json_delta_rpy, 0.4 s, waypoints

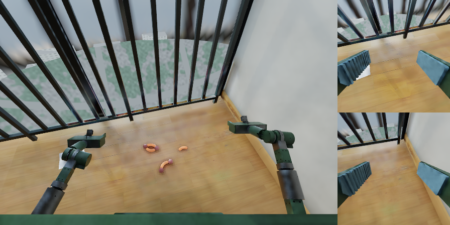R 675 -390 374, 72 2 -69, 3 -100 0, 86. L 627 415 318, 72 3 -69, 2 -100 -3, 86. Base. Camera 143 2 1121, 63 0 -77, 0 -100 0

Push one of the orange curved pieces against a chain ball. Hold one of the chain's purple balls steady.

{"right": {"position": {"x": 0.0, "y": -0.2, "z": 0.0}, "rotation": {"roll": 0.1, "pitch": 0.0, "yaw": -0.1}}, "left": {"position": {"x": 0.2, "y": 0.0, "z": 0.2}, "rotation": {"roll": 0.0, "pitch": -0.1, "yaw": 0.0}}, "base": {"forward": 17.4, "left": 9.3, "turn_left": -0.6}}
